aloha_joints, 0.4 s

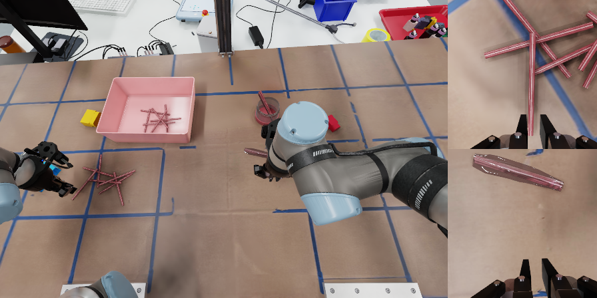R joints 104 -84 124 -130 -90 14, 400 -137 87, -1 0 -100, 0 -100 0, 15. L joints -51 -96 -133 -42 90 73, 395 526 45, 0 -1 -100, -55 -84 1, 15. Camera 221 -17 704, 41 4 -91, -2 -100 -5
[-0.884, -1.668, -2.315, -0.727, 1.568, 1.268, 0.17, 1.818, -1.467, 2.160, -2.271, -1.579, 0.242, 0.17]

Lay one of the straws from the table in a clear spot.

[-0.883, -1.721, -2.335, -0.655, 1.568, 1.270, 0.17, 1.817, -1.467, 2.159, -2.271, -1.579, 0.242, 0.18]
